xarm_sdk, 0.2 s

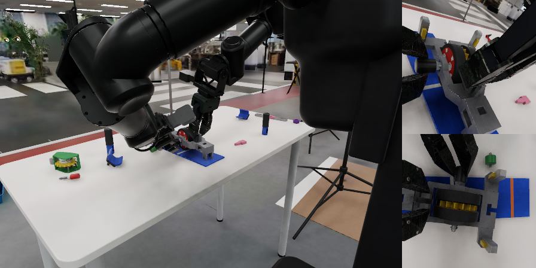R 401 8 71, 29 -1 -96, 0 -100 1, 26. L 467 65 47, 46 -73 -50, -69 6 -72, 24. Camera -232 644 403, 65 -68 -34, -72 -70 0
right.set_servo_cartesian([401.5, 7.6, 71.4, 179.4, -16.7, 0.2])
right.set_gripper_position(238)
left.set_servo_cartesian([466.9, 65.2, 47.4, -124.8, -28.7, -129.4])
left.set_gripper_position(214)

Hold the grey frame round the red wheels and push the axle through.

right.set_servo_cartesian([398.3, 9.3, 71.4, 179.7, -16.3, 0.7])
right.set_gripper_position(0)
left.set_servo_cartesian([464.5, 66.2, 44.8, -120.0, -25.9, -131.1])
left.set_gripper_position(0)
